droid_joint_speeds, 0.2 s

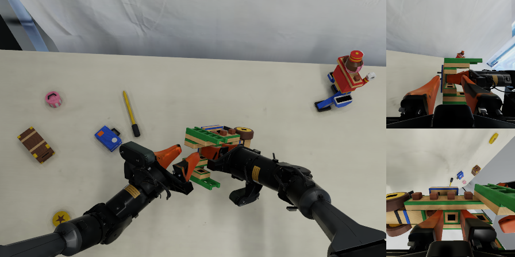R joints 8 98 -43 -70 -37 -92, 351 -71 167, 51 72 -47, -43 69 58, 31. L joints -50 90 -36 -9 -39 -24, 314 -9 221, 74 -64 -19, -51 -73 46, 50. Camera -17 -42 989, 46 2 -89, 4 -100 0

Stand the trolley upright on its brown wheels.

[0.00, 0.00, 0.00, 0.00, 0.00, 0.00, 1.00, 0.03, 0.15, -0.14, 0.06, -0.02, -0.04, 0.50]
